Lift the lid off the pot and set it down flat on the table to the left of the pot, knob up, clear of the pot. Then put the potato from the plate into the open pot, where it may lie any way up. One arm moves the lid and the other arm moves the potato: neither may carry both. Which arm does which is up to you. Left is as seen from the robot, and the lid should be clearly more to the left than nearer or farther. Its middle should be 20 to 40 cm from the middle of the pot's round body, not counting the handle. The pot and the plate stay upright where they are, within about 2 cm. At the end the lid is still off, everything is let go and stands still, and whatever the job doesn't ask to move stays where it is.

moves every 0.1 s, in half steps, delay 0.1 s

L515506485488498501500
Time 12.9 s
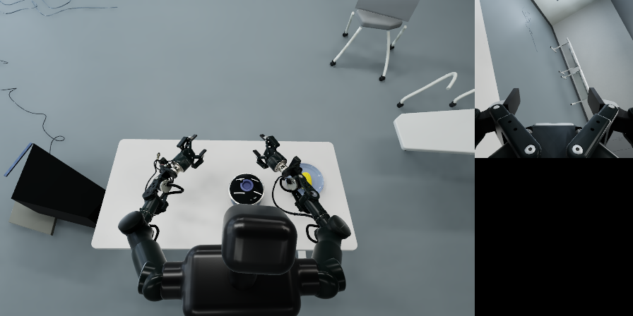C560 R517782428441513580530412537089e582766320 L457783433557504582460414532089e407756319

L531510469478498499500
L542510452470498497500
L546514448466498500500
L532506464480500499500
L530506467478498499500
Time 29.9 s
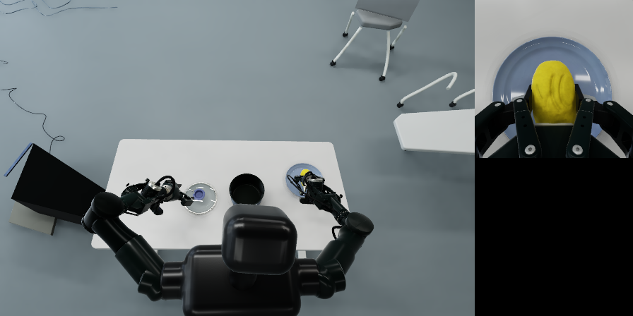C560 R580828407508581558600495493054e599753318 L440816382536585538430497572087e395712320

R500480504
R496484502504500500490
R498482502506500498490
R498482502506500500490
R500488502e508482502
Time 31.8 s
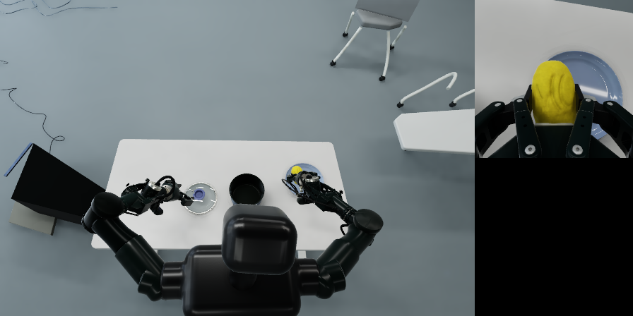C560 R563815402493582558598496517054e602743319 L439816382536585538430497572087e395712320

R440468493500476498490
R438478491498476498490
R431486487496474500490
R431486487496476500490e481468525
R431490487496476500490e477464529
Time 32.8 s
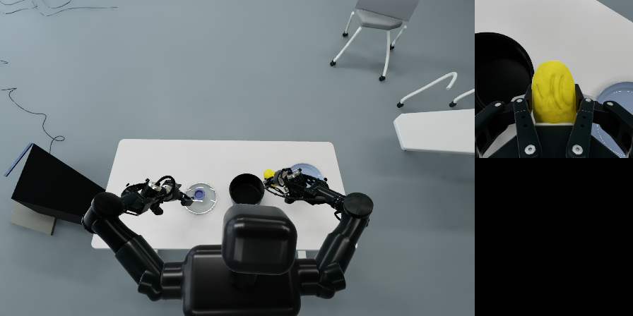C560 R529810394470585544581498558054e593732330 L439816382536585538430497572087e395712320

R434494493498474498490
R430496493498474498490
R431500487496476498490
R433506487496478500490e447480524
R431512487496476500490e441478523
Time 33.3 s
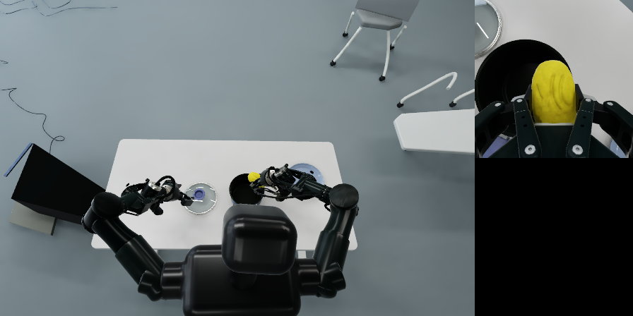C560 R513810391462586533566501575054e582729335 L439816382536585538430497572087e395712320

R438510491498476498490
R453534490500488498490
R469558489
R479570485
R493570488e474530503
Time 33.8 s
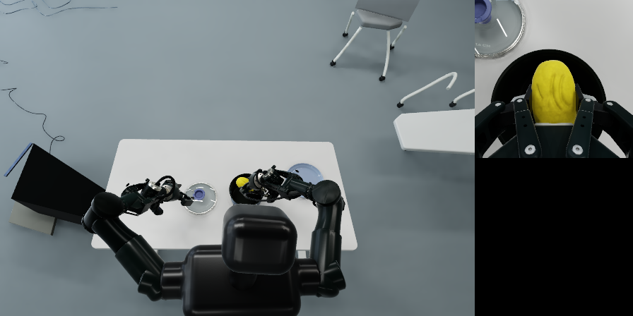C560 R502819388459587529559501581053e572731339 L439816382536585538430497572087e395712320

R504574490e480532501
R508552494
R506544492
R504546496
R504542494
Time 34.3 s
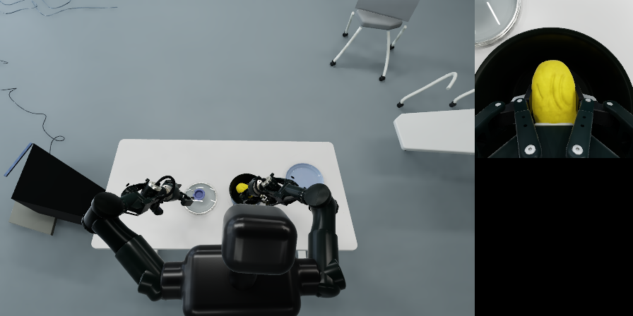C560 R503833387460587529559500581053e568738339 L439816382536585538430497572087e395712320

R502528494
R502512496500500500514
R500504498500500500512
R504490498500500500509
R508478498
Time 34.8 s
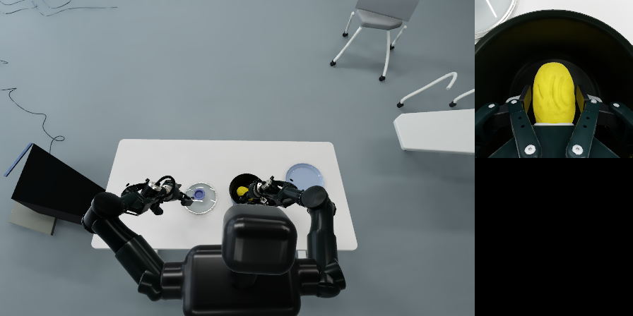C560 R504835386459587528558501581064e569739338 L439816382536585538430497572087e395712320

R514450497
R516430495
R520412497502500500524
R522404497502500500524
R532402493502500500515
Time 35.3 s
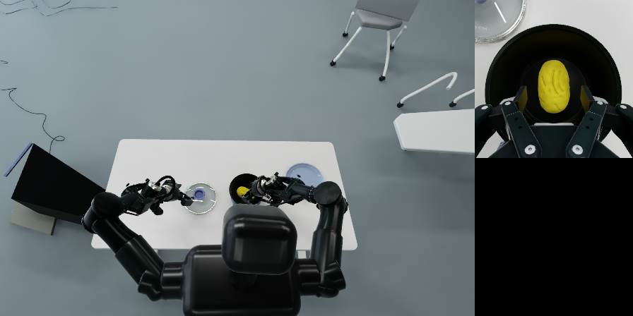C560 R508818384460587528558501581086e578728337 L439816382536585538430497572087e395712320

R540406490
R557422483
R569434475
R575446470e556436453
R575452472e550438450
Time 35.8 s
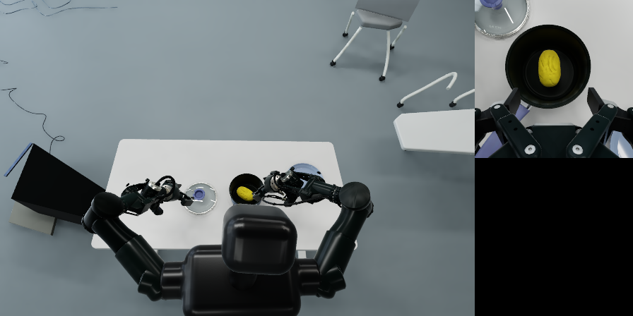C560 R522800377459587528558501581088e591715330 L439816382536585538430497572087e395712320

R541466488
R514486501
hold
hold
hold
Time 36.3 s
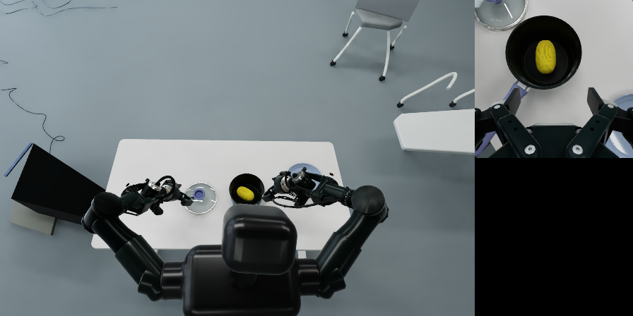C560 R527796376459587529558501581088e596708325 L439816382536585538430497572087e395712320

hold
hold
hold
hold
hold
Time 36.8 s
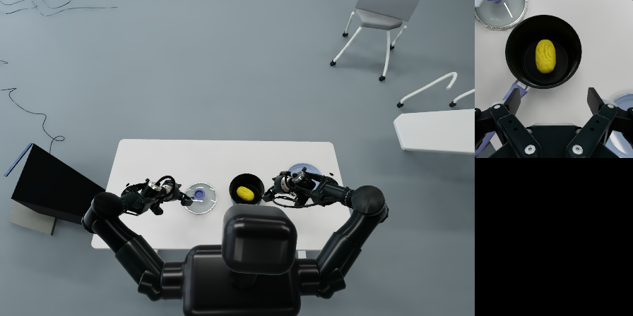C560 R527796376460587528558501581088e596708325 L439816382536585538430497572087e395712320

hold
hold
hold
hold
hold
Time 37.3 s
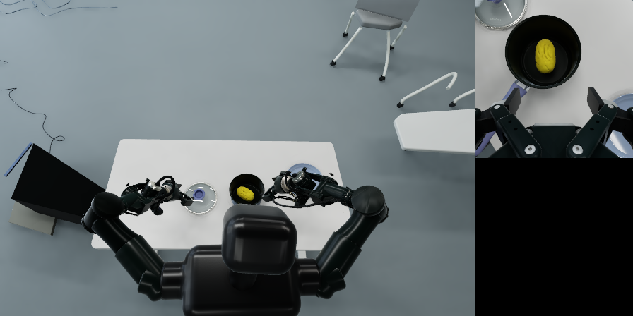C560 R527796376460587528558501581088e596708325 L439816382536585538430497572087e395712320

done
